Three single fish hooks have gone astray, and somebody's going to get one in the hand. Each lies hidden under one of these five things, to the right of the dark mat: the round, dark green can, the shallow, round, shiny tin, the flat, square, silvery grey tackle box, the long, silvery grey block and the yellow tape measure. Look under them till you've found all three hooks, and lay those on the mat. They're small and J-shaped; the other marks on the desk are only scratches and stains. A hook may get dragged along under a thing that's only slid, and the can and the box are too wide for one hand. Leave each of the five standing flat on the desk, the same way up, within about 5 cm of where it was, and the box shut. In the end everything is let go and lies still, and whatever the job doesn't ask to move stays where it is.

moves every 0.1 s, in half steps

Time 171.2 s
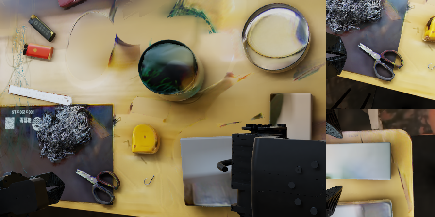C565 R474679237500600500400500503086e543585200 L360673217502600501520501402000e319543188

L468530488
L496516499500500500524
L500506500500500500524
L501502502500500500521
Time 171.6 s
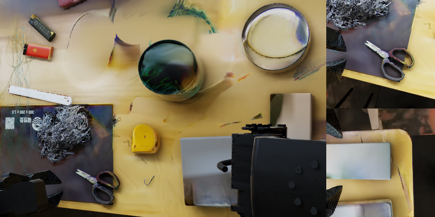C565 R474679237500600500400500503086e543585200 L357676216501600501520500402019e319543188

L501500502500500500508
hold
hold
hold
L528494505500496500500
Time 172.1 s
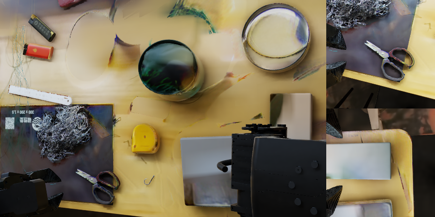C565 R474679237500600500400500503086e543585200 L358676215501600500521500402023e319544189

L554486508500492498500
L598482519504486493500
L618482524504478493500
L636488527504474491508
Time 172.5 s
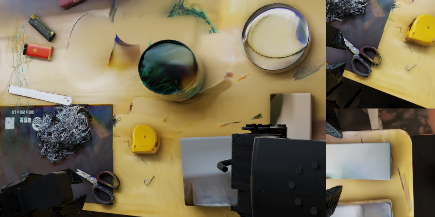C565 R474679237500600500400500503086e543585200 L377673217504600501535500406024e323553195

L634496526507472489508
L623508521504476491509e552592515
L611514516501480494505e562594508
L596518510501484494500
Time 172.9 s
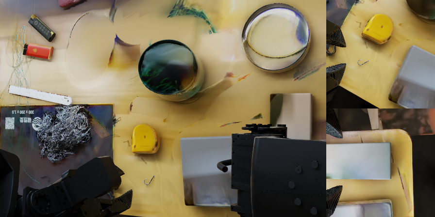C565 R474679237500600500400500503086e543585200 L401674221508600505549500413033e333569200

L576520509501490496500
L536512505
L512504503
L497502503
